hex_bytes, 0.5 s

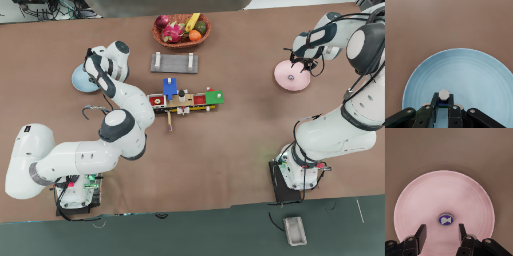R 558 1035 714, 0 100 0, 81 0 -59, 48. L -558 1075 678, -69 73 -1, 0 2 100, 13. Camera 1121, 0 94 34, 100 1 0

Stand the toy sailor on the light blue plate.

8008008008008008006F28068018017FC80180CFFF
